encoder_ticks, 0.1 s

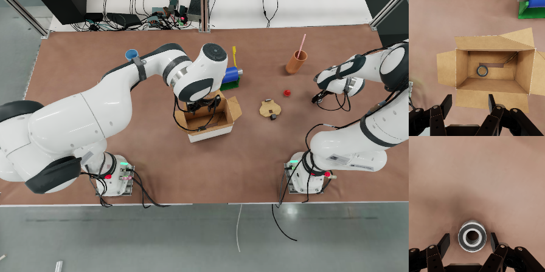R joints -20 13 -2 -149 1 162 -52, 403 -685 16, 0 0 -100, 51 -86 0, 74. L joints 35 -19 -97 -109 -17 102 -70, 200 30 299, -3 14 -99, 26 -96 -14, 68. Camera -151 9 1051, 30 1 -95, -1 -100 -1
1821,2197,2030,348,2061,3896,1456,74,2447,1827,944,813,1851,3207,1246,68

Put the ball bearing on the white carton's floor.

1818,2212,2034,361,2062,3895,1444,70,2447,1827,944,814,1851,3206,1246,69
